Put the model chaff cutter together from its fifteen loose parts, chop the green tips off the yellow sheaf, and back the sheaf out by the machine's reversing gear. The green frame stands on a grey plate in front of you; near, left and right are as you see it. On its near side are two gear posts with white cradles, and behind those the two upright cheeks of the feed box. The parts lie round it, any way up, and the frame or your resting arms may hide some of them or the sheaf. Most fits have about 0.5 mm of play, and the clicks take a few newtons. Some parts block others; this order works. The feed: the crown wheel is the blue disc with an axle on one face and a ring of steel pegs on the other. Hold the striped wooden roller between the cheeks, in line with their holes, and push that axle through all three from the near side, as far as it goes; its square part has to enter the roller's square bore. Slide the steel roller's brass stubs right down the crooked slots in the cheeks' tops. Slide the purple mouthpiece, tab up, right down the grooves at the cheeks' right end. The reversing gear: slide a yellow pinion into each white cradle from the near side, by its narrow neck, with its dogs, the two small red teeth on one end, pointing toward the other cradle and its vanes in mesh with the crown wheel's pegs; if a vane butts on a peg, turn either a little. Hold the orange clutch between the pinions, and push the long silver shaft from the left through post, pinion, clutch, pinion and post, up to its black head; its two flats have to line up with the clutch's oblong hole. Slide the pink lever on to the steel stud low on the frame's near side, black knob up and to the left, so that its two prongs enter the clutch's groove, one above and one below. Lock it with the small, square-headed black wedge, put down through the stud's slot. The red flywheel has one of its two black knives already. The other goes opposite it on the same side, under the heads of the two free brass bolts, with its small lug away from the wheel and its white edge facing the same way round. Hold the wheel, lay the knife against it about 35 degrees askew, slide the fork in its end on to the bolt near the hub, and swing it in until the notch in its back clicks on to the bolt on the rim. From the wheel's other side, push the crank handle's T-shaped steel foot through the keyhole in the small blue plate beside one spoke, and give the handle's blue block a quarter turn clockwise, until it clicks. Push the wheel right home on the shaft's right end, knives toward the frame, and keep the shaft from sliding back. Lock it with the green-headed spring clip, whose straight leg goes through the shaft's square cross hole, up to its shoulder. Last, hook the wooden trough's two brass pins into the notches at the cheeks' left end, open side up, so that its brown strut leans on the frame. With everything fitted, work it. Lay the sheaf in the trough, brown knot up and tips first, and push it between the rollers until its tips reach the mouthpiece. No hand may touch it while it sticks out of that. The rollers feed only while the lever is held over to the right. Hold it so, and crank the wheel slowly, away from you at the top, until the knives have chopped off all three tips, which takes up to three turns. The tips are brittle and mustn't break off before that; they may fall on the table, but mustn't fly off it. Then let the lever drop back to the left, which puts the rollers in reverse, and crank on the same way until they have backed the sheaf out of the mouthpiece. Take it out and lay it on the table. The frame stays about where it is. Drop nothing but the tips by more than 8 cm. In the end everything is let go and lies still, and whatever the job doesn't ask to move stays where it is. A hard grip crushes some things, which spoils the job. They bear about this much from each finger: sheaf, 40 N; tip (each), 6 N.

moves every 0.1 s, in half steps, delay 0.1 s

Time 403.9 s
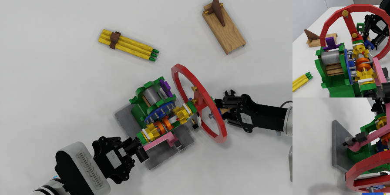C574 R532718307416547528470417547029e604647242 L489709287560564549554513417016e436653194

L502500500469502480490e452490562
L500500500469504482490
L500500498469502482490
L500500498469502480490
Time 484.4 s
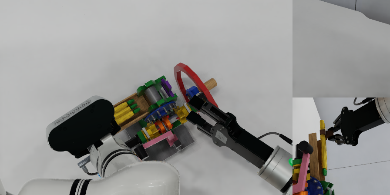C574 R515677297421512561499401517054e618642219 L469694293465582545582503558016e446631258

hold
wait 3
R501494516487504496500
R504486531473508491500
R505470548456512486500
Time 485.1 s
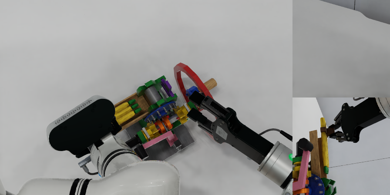C574 R516676301424520562496404526054e616643220 L469694293465582545582503557016e446631259

R506470558443516479500
R503468562437518478500e430538615
R502472567433518476500e432498695
R502484576432518473477e434448728
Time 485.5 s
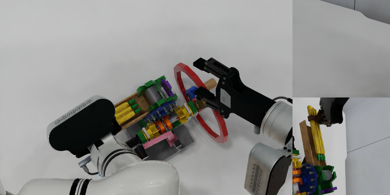C574 R519673313436554555491424564054e608644235 L469694293465582545582503557016e446631259

R498494575436516472477e428408716
R500510575442512473485
R505524574444514475500
R505522560455514480500
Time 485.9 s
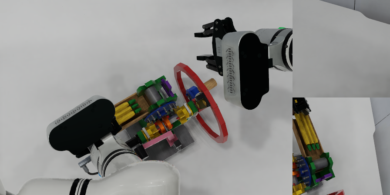C574 R520677328454584528490464593032e593629268 L469694293465582545582503557016e446631259

R500514545464510485500
R498506522481506492500
R495498505494504499500
R496500497
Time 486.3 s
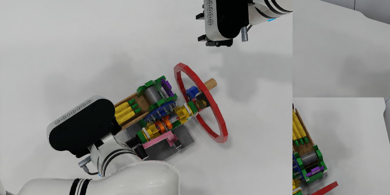C574 R521679334461591517493479597032e582618278 L469694293465582545582503557016e446631259

hold
hold
hold
L504504503506500503490
L507508505513502504490
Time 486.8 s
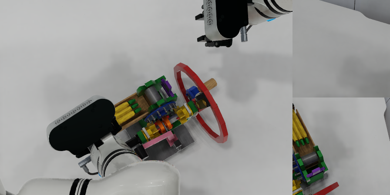C574 R521679334461591516492479597032e581618278 L469694294465581547582503558016e447631258

L509512504517506507490
L508512501515506507490
L504508499507502505490e517490509
L504508501e514482515
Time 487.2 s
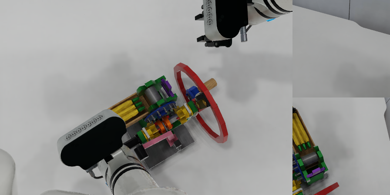C574 R521679334461591516492479598032e581618278 L470696294463575555583500556016e450632258

L507506507
L505510505
L506512503
L504506503
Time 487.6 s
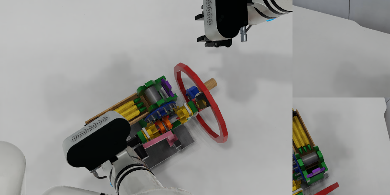C574 R521679334461591516492479598032e581618278 L472698295462574555583501555016e452631259

Le503490507
Le503490507
hold
hold
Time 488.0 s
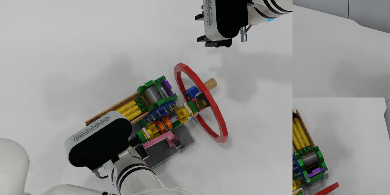C574 R521679334461591516492479598032e581618278 L472698295463574555583501555016e452630260

hold
L505502505
L511502508
L517502509
L519500508
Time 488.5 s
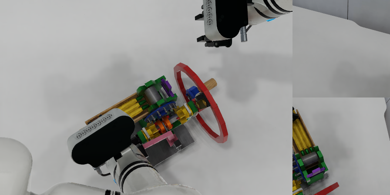C574 R521679334461591516492479598032e581618278 L473698296462574555583501556016e454629261

L519500508e518482511
L519500510e518480513
L518500511
L522500512
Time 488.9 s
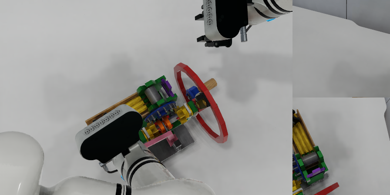C574 R521679334461591516492479598032e581618278 L475698297461574555583502556016e457628262

L523500510
L513498506
L511500506e512482510
L511500504e512480510
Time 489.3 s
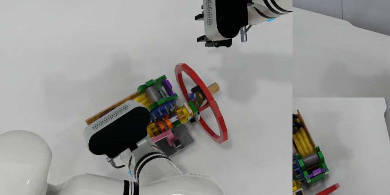C574 R521679334461591516492479598032e581618278 L479699299462574555583501556016e459627262

L509498506
L509500506
L511500506
L513500506
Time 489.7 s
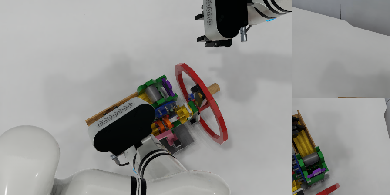C574 R521679334461591516492479598032e581618278 L480698300462574555583501556016e462625263

L515500507
L519500510e515486507
L515500507e511486506
L506498503
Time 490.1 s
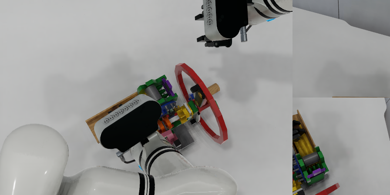C574 R521679334461591516492479598032e581618278 L482698301462574555583501556016e463624264

hold
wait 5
L502500502
L504500503
L504500503500500500514
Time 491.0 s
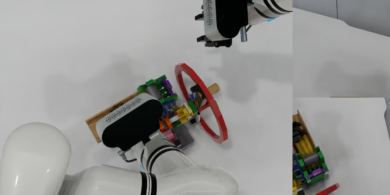C574 R521679334461591516492479598032e581618278 L483698301462574555583501555016e464623264

L502500502500500500510
L502500500500500500507
hold
hold
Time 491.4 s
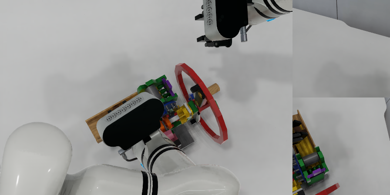C574 R521679334461591516492479598032e584620276 L483698302462574555583501556025e464622264

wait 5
R511522486509490506500 L508486491
R523542474518480511500 L514472480
R547578454527470517500 L519466473477512494500
R557596443536462523500 L520464471453522491500
R566610431536462525500 L511468484459534488511e429442523
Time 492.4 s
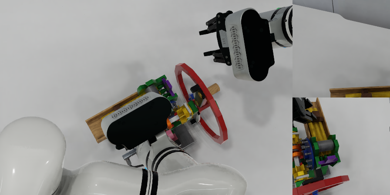C574 R527691326446580524472456585032e596633263 L487692296468584544588509547025e461618266

R561604434532466526500 L511482484468546486511
R540566461515486517500 L500492488481528490507
R531548473508494512500 L498496489489530492500
R523540474518482513500 L506502481485554491500
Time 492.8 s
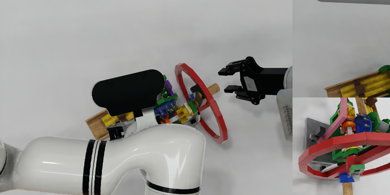C574 R534705318431567526463436567032e605645245 L489690293486592536598508517035e447611268

R524538478505492507500 L502504478488560490500
R508516491 L499504482492558490500
L498508477493560493500
L498508479493560495500e431498467
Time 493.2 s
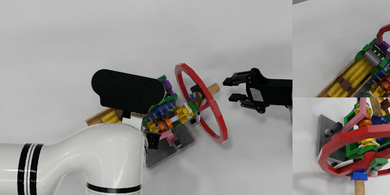C574 R537710315428565524463434565032e604646242 L491690289508595531595502469035e432608264

L498512477494560497500e443500469
L500512478497558495500
L500514478496560497500
L498514479496560499500
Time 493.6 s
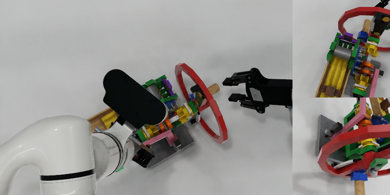C574 R537710315428565524463434565032e604646242 L492693285523595521569500428035e423606259

L499512486496544499500
L498510489498530500500
L497506493498516500500
L497502495
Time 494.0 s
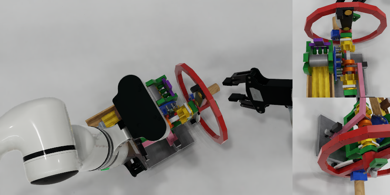C574 R537710315428565524463434565032e604646242 L492694282527595513547499412035e420605257

hold
Le499510496
Le499510496
L499502496
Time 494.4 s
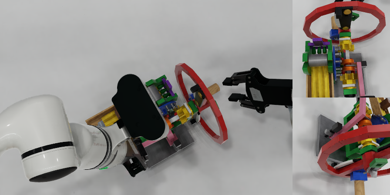C574 R537710315428565524463434565032e604647242 L492694282527595513548498412035e420605257

L500502498
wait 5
R490520500515502509500 L502510502
R480536498528502515500 L504520503
R486538487514504513500 L502518500
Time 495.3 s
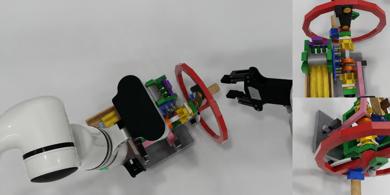C574 R536713316425558531465424556032e602649240 L492696283527595513548498412035e420607257

R480526496502504509500 L504516499502502500500
R479518506503502505500 L504516501
R477516504 L504514499
R483512505502500502500 L502512500
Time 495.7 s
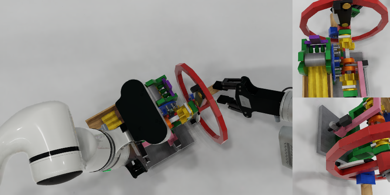C574 R532717316423554534469422554032e597652238 L493699283527595514547499412035e421609257

R489508504 L502508500
R489506504 L502508500
R489506504 L502508500
R489506504 L502510500
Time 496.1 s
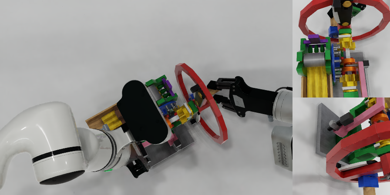C574 R530719317423553534470421554032e594652240 L493701283527595514547499412035e421610257

R489508504 L504510501
R489506504 L502508500
R493502503502500500468 L502504500500500500465
R498500502502500500468 L500502500500500500465
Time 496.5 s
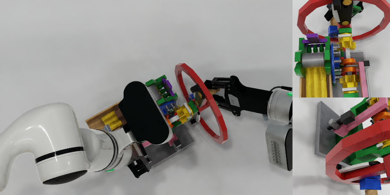C574 R528720317423553535470421554019e593652241 L494702283527595514547499412023e422611257

R500500500500500500481e510496502 L500502500500500500478
R500500498500500500482e510496502 L500502500500500500477
R504500499500500500482 L500502500500500500477
R502500500500500500482
